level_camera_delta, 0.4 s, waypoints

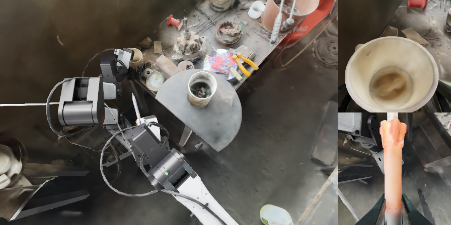R -76 648 89, -33 88 35, 93 23 29, 18. L -165 796 486, 35 48 81, 92 -3 -38, 98. Camera 849, 0 96 29, 100 0 0

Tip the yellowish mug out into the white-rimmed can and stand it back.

R477473564500522515486 L492455488496501505501
